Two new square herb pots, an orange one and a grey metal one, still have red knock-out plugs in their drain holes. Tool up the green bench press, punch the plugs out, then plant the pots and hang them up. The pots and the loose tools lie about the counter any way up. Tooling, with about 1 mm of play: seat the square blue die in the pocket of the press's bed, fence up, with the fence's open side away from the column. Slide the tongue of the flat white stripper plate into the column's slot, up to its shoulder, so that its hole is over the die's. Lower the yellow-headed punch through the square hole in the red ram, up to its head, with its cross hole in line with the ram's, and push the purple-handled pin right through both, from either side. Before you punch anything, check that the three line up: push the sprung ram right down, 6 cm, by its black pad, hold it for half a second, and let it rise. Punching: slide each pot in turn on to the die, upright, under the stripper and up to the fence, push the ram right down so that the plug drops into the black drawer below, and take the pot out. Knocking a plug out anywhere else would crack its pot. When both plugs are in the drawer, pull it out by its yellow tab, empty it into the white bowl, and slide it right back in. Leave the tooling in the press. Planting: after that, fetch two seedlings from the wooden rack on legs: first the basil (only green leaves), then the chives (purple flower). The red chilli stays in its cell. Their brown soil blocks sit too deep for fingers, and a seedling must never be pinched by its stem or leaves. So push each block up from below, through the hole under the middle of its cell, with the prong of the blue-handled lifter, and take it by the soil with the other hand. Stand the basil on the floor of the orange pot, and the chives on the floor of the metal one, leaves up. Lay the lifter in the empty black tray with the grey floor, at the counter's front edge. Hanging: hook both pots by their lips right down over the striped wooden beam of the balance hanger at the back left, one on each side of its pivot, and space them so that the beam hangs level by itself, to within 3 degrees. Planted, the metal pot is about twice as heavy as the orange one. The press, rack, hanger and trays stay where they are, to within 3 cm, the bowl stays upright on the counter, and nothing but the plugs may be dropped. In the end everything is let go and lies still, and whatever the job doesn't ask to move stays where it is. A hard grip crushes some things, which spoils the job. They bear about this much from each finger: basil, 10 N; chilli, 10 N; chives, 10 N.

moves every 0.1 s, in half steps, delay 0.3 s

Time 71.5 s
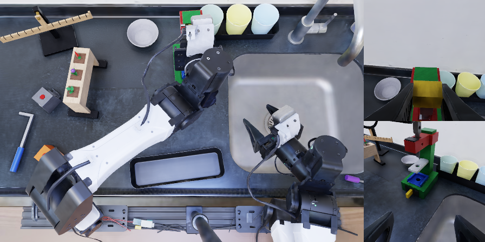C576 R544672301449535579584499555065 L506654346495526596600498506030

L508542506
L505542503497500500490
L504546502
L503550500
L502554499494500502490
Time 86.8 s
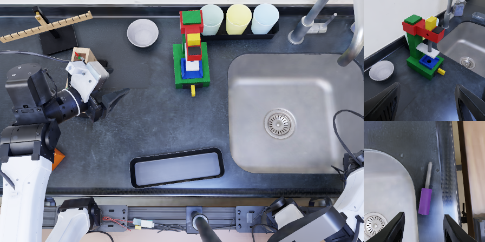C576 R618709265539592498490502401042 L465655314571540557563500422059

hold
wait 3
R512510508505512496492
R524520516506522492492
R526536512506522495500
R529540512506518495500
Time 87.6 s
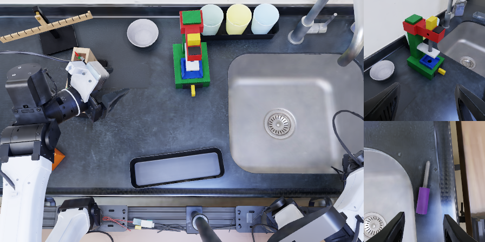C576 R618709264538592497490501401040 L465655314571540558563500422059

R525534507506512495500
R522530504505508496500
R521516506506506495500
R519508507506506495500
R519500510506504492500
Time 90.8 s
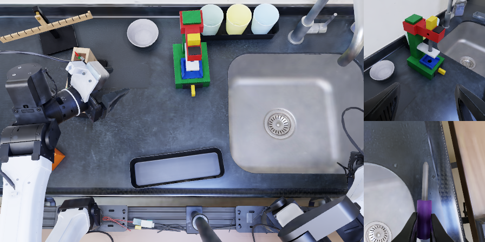C576 R621709265538592493479501402014 L465656315571540557563500422059

R491504514502482499490
R478506524503466497490
R467506529502452496490
R457510530499444496490
R458508534499442493490
R461506537501440492490
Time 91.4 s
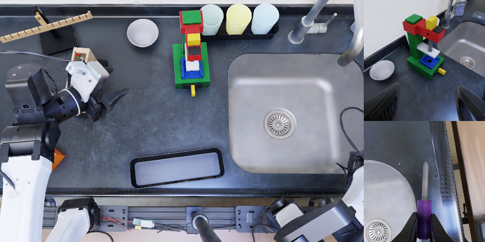C576 R620708265539592496486502401014 L465656315571540557563500422059

R461504537501440492490
R462504536501440492490
R461504537499440490490
R459506535499440490490
R455508534501438492490
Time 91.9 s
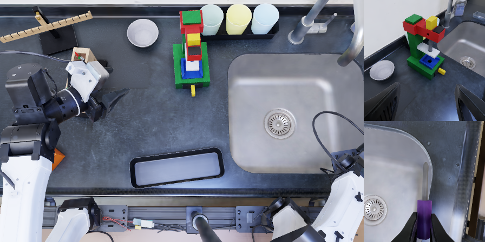C576 R612706270542590510519502402014 L465656315571540557563500422059

R452508531499440493490
R451510529498438494490
R447514527495438497490
R445518522493438498490
R442518521493438498490
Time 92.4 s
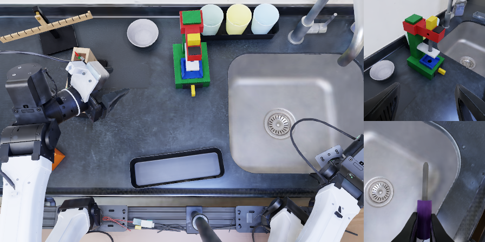C576 R605704275543587525552500414014 L465656315571540557563500422059

R443516523496438498490
R446514526497438497490
R446512529499438496490
R446512529499438496490
R447506533500436494490
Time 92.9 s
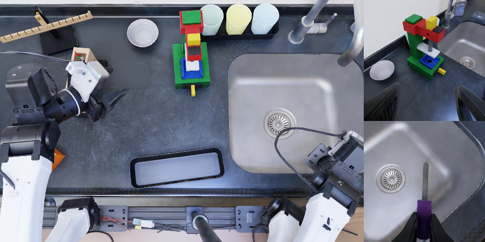C576 R598702280537585538577495437014 L465656315571540557563500422059

R449502533502438493490
R451492538503438492490
R452482542506438489490
R461470553512440484490
R470458566520444477490
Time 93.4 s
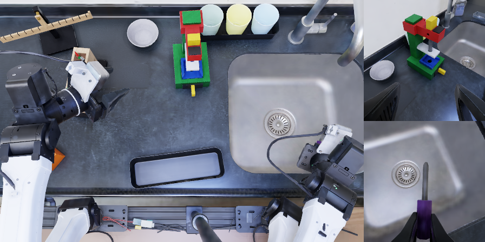C576 R591701284526583549594490466014 L465656315571540557563500422059

R476460561521456482490
R479466555519466486490
R483472547516474488490
R481474543515478490490
R483476541516480491490
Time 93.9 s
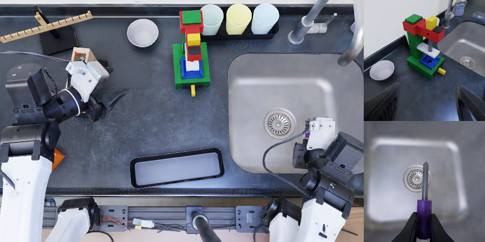C576 R585698290517581556598483494014 L465656315571540557563500422059

R490476538516484491490
R498478534515488493490
R499480530513492494490
R499482530513492494490
R501482528512494495490
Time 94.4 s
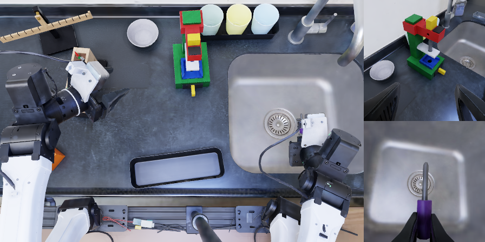C576 R581698292514580559598481504014 L465656315571540557563500422059

R501482528512494495490
R503482524512496495490
R501486520510496496490
R501490513507498499490
R500496506
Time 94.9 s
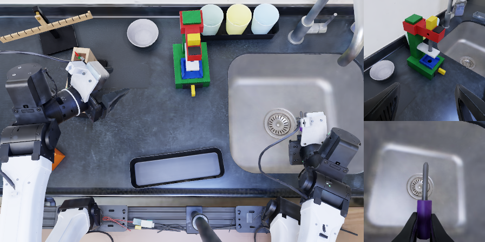C576 R581696294514578561598479505014 L465656315571540557563500422059

hold
hold
R499504498
R499504498
R500504497
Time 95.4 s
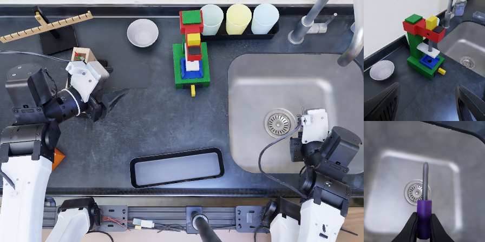C576 R582694296514575565597477505014 L465656315571540557563500422059

hold
hold
R486494517505486490490
R472486538511474482490
R462478554516462476490
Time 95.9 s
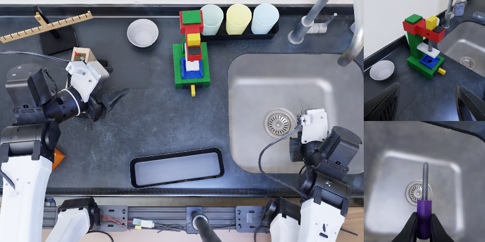C576 R581695296513575565597478506014 L465656315571540557563500422059

R462476560518460471490
R466474561522462470490
R464468563523460469490
R463458564528460471490
R460452564529460472490
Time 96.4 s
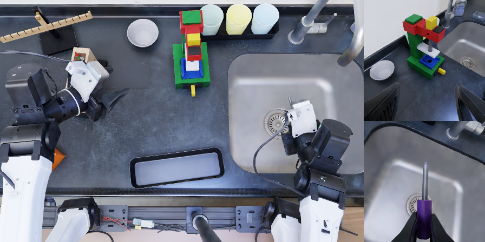C576 R574692304505569572592468524014 L465656315571540557563500422059

R456448565530456471490
R450444567530454471490
R448440569533452471490
R446442568532452472490
R446448566530452471490
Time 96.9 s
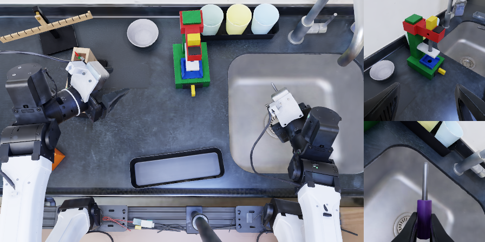C576 R566688315495561579576452543014 L465656315571540557563500422059

R443450563529452472490
R445452561529452472490
R443454560529452472490
R442458558527452474490
R441460557527450474490
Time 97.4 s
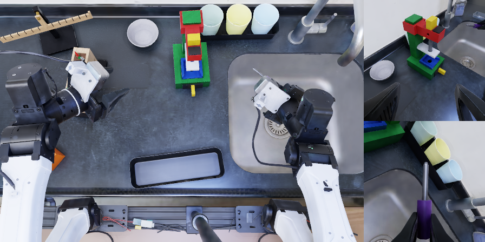C576 R556683326480553582553435555014 L465656315571540557563500422059

R441462554526450475490
R441464554526450475490
R441474545519452476490
R442486540513452475490
R445490537509458479490
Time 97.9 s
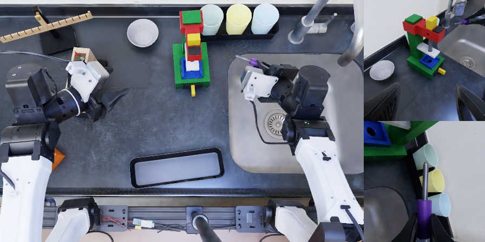C576 R547678337464547580525422557014 L465656315571540557563500422059

R448496532505466485490
R461506516499478490490
R463506503498488494490
R467504499499494496490
R467500502499498496490
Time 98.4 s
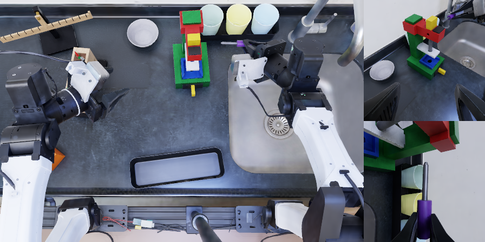C576 R538673348451544575500414551014 L465656315571540557563500422059

R480500504
R487500506
R490504504497506497490
R489506502
R487504501
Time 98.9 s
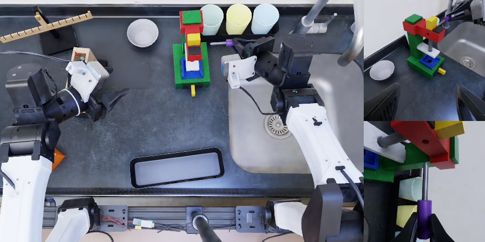C576 R531672348447544573495413549014 L465656315571540557563500422059

R487504501497504500490
R492502499
R497502503497506500490
R500502503497506500490
R503502503496506501490
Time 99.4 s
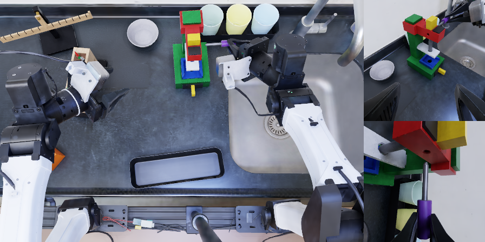C576 R528672347447544572493413548014 L465656315571540557563500422059

R503502503496506501490
R503502503496506501490
R501502502497506500490
hold
hold
hold
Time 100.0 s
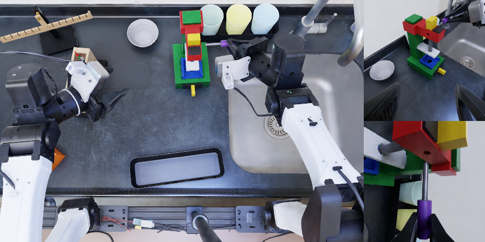C576 R528672347447544572494413549014 L465656315571540557563500422059

hold
hold
hold
R497500497500498503490
R496500495500494503490
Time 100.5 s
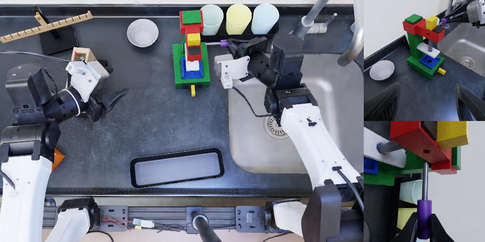C576 R528673348449545573495413550014 L465656315571540557563500422059

R493500495500494503490
R493500495500494503490
R492500494500494503490
R490500495500494503490
R490500495500494503490
R490500495500494503490
R488500495500494503490
R488500495500494503490
R488500495
R489500496
R490500495
R489500496
R490500498
R492500497
R493500498
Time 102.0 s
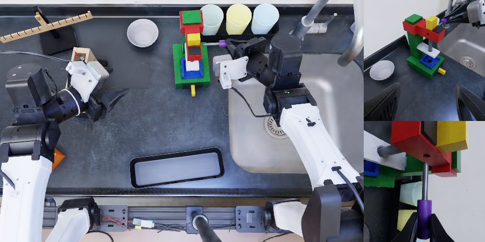C576 R527673347448545573495413550014 L465656315571540557563500422059

R493500498
R493500498
R492500499
R494500500
R494500500
hold
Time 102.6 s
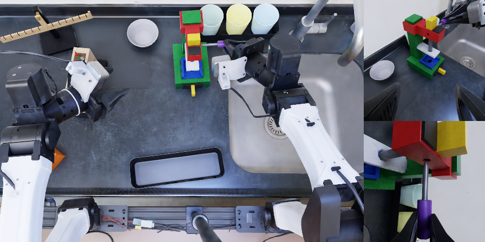C576 R526673347447545572495413550014 L465656315571540557563500422059

hold
R497500503
R496500501
R496500501
R496500501
R494500502
R493500501
R493500501
R493500501
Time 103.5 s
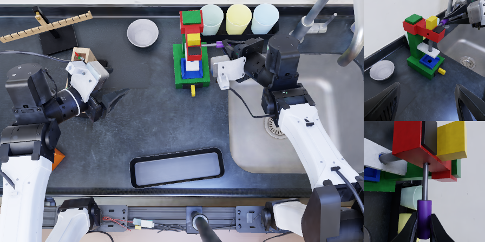C576 R525672347446545572495414550014 L465656315571540557563500422059

R493500501
R493500501
R494500500
R494502500
R494502500
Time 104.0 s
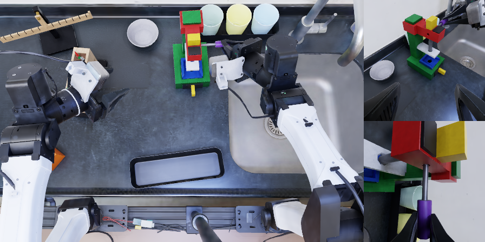C576 R525672347447545572495413550014 L465656315571540557563500422059

R494500500
hold
hold
hold
R496498501
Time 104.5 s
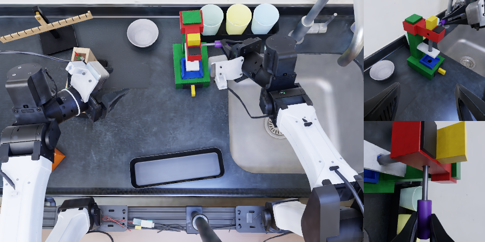C576 R524672347447545572495413550014 L465656315571540557563500422059

R493496504501502502490
R487492506
R487488506504502502490
R487488506
R487486506
R488488505
R487490503
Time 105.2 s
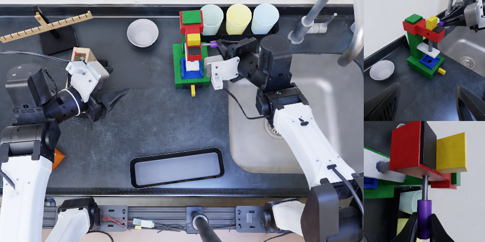C576 R521673347446544572495413549014 L465656315571540557563500422059

R489492502500502500490
R489494502
R491496502
R491496502
R489498499
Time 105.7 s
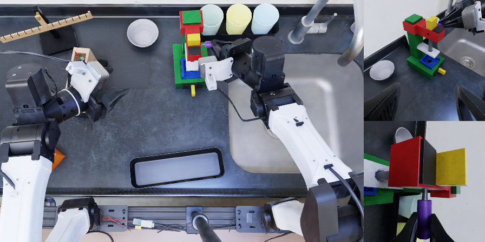C576 R518673346446544572495413549014 L465656315571540557563500422059

R494500500
R494500500
R492500499497500500490
R493500498
hold
